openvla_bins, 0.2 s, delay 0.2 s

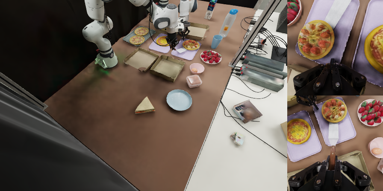R 254 -429 1158, 19 47 86, 63 62 -47, 23. L 428 -608 1397, 16 77 61, -95 -5 30, 2. Camera 867, -7 -55 -83

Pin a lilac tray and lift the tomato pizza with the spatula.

141 121 136 133 131 125 1 128 128 128 128 128 128 4
